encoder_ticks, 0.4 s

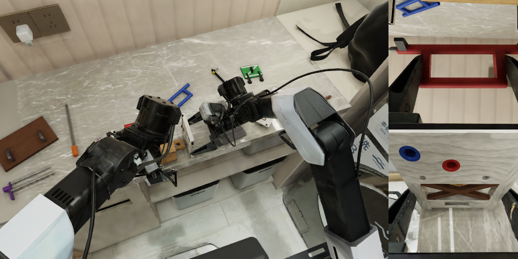R joints 12 134 -87 11 63 -59, 423 -92 39, 2 92 -38, 100 -2 0, 90. L joints -49 123 -113 36 33 147, 415 21 164, 73 -6 -68, 4 100 -4, 87. Camera 81 10 675, 49 -16 -85, -31 -95 0
2182,3570,1058,2168,2767,1372,90,1491,3448,764,2458,2429,3720,87

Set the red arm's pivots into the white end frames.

2182,3570,1058,2168,2767,1372,49,1484,3454,816,2423,2439,3727,45
